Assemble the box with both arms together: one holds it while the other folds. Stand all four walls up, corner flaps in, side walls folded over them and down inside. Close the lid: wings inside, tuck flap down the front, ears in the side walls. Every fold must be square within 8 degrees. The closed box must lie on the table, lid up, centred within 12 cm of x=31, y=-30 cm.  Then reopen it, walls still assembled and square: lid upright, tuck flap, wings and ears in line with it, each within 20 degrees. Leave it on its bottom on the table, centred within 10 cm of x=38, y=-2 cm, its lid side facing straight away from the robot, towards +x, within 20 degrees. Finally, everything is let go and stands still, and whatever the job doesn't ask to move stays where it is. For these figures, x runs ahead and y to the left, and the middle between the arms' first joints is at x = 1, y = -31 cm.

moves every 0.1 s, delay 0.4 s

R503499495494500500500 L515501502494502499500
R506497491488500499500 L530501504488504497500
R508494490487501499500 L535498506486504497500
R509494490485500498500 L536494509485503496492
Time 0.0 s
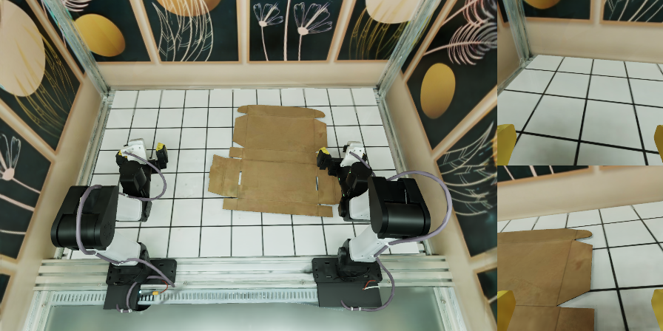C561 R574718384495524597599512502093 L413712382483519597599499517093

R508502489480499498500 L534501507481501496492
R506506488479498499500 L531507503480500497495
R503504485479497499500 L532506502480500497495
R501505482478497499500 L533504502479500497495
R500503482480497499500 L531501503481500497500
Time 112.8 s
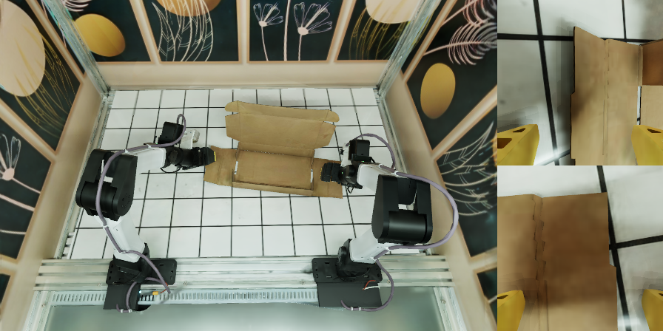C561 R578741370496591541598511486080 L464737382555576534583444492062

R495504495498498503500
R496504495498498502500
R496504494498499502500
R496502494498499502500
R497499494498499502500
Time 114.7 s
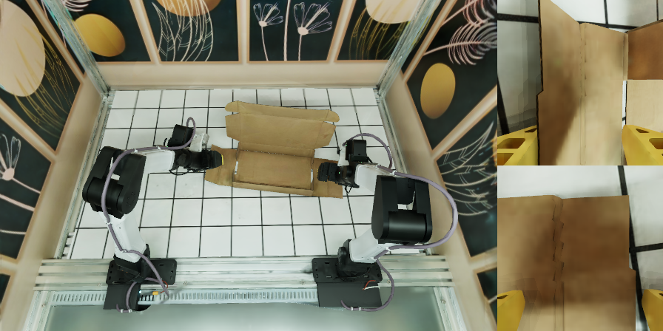C561 R575741370494590542599512489080 L472738380558575531581442491035

R498499496 L496501506502498502500
R498499496 L495502505502498502500
R498499496 L495502505502498503500
R498499496 L496501505502498502500
R499500496 L496502504501498502500
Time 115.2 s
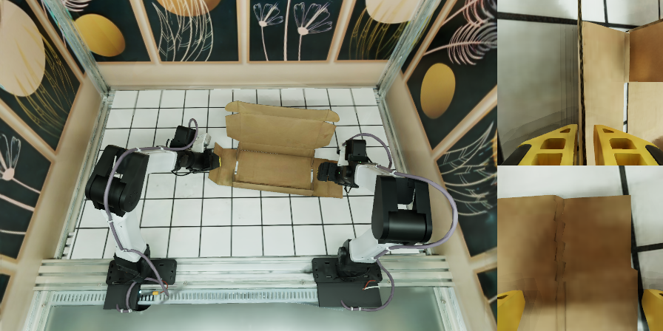C561 R575741370494590542599512488080 L473739380558575531580441491006

R500500497 L497501503501498502494
R500500498 L497501502500499501494
hold
hold
hold
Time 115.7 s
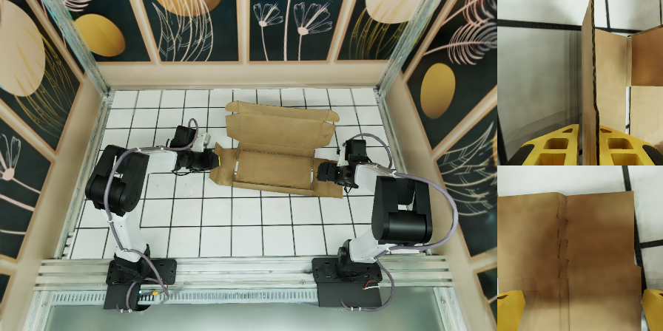C561 R574741370492591541598514488080 L472739381556576533582443491001

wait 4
R500500500
R498500500
R497498500
R497496501
R496493502
R496490503
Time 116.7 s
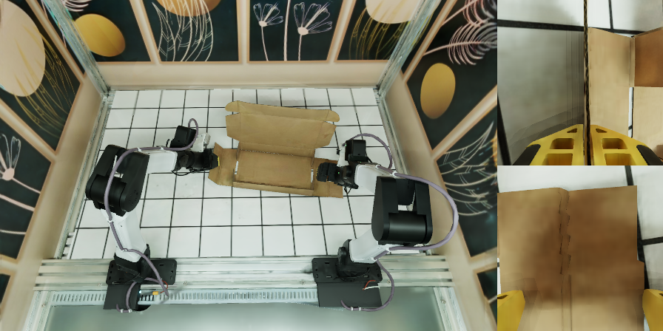C561 R574741369492591541598514488080 L472739381556576533582443491001

R495487505
R494484508503501500500
R493481512505501500500 L501499501
R493479515507501500500 L501498502
R493479516508500501500 L502498502
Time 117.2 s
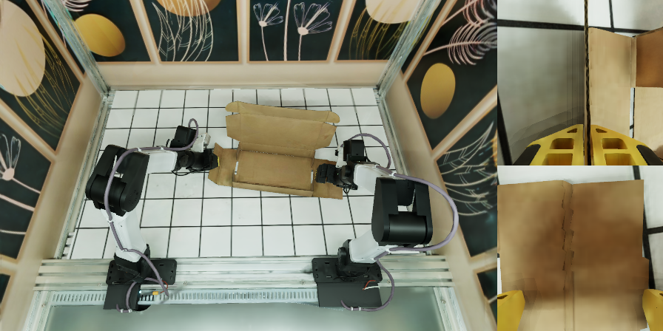C561 R573741366493593536598512487080 L472740381556576533582444490001

R492479517508500502500 L501498502
R494477520509501501500 L501498502
R498475525511501500500 L501498502
R499476527512501499500 L501498501
R501479527513501499500 L501498501
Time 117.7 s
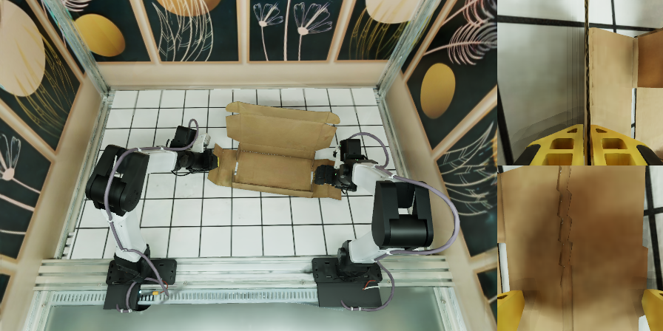C561 R571741363493595531598512487080 L472740381556576533582443492001

R502480527513501499500 L501498501
R503480527513501499500 L501499501
R503480527513501499500
R503482526512501499500
R503486522511501499500
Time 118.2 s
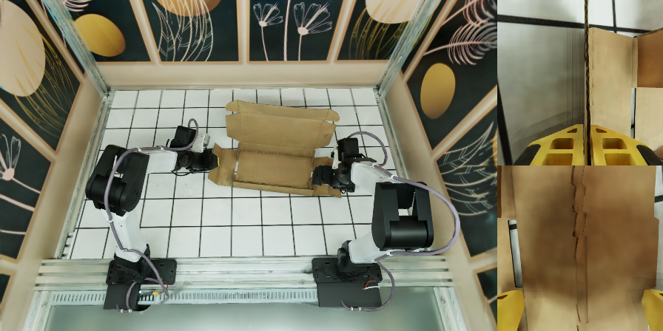C561 R569739363492595530598512487080 L472740381556576533582443492001

R503491516508501499500
R503495511505501499500
R503498507503501499500
R502499504
R501500502
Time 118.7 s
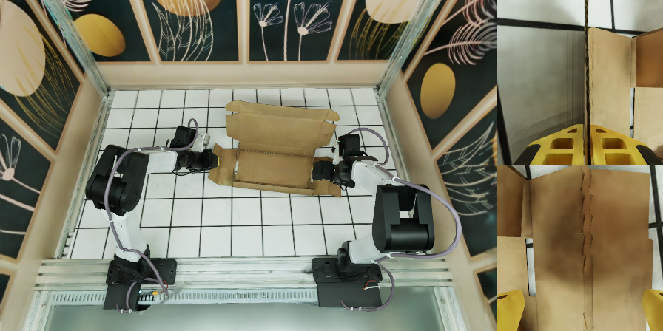C561 R569735368492592537598514488080 L472740381556576533582443492001

hold
hold
R502501499
R501501499
hold
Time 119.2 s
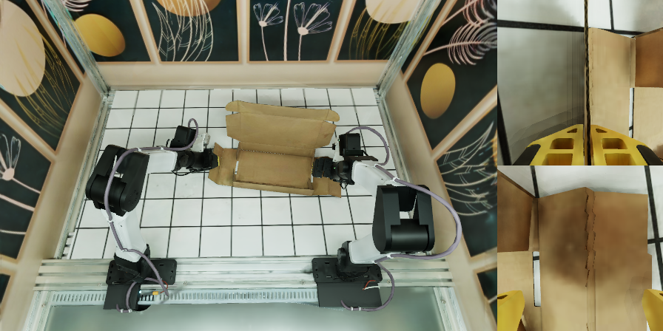C561 R569734369492591540598514488080 L472739381556576534582443492001

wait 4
R508501498499500497500
R516501497499500495500
R522501496498500493500
R526501495498499491500
R518507495498498493500
R510514494498497495500
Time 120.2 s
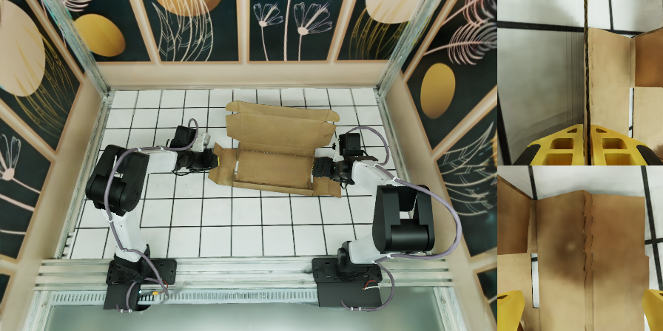C561 R570734370494591541598513487080 L472739381556576534582443491001

R504518494498497497500
R502523493497497498500
R502527490496498499500
R502527489496498499500
R501523490496498499500
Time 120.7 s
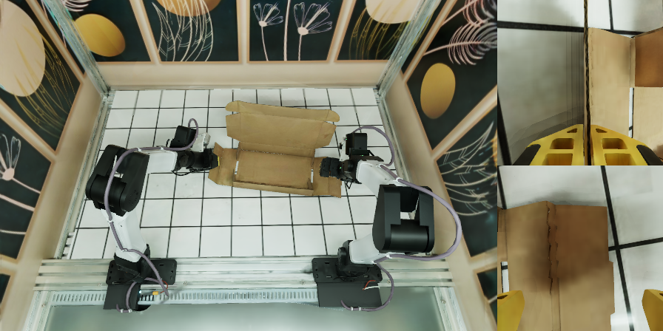C561 R577734371500591542599507486080 L472739381556576534582443491001

R501521491497498499500
R501522491497498499500
R501523490496498499500
R501521489496498499500
R501517489496498499500
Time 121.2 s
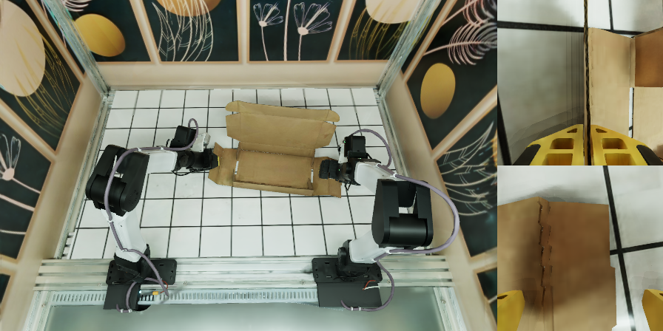C561 R577738371500591542599506486080 L472739381556576534582443491001

R501515489496498499500
R501515488496498499500
R501515488496498499500
R501515487495498499500
R501513488495498499500
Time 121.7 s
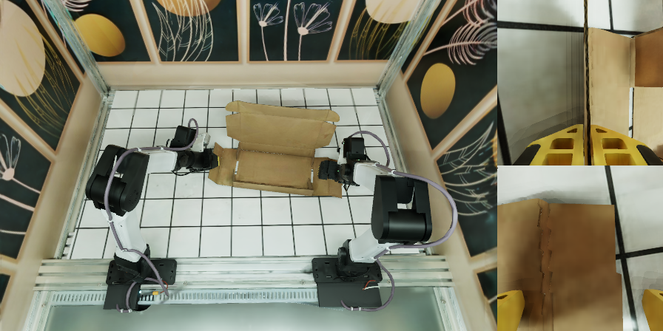C561 R577740371500591542599506486080 L472739381556576534582443491001

R501508492497499500500
R501507493
R501507493497500500500
R500507492496501501500
R499507492496501501500
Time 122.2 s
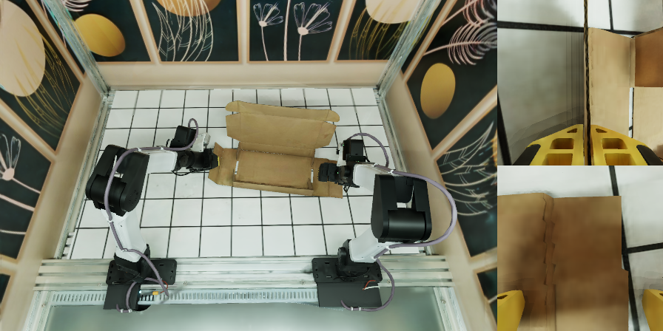C561 R577742370500591542599505489080 L472739381556576534582443491001

R499507492496501501500
R499507492496501501500
R499507492496501501500
R499507492496501501500
R499507492496501501500
R498506494496501500492
R498505497496501499492
R496503499496500499495
R495503499496500500493
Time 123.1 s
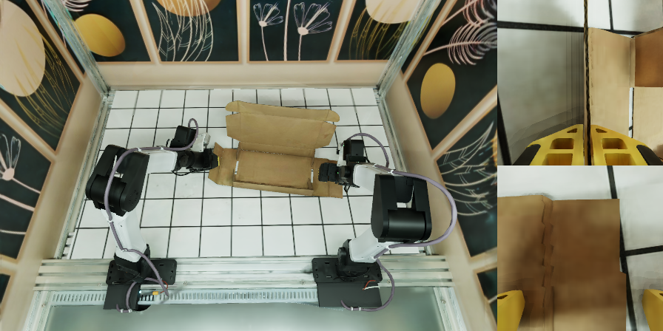C561 R577742371501591542599505489080 L472739381556576534582443491001

R494504499496500500493
R493504498496500500492
R493504497496500500495
R494504497496501501500
R495504497496501501500
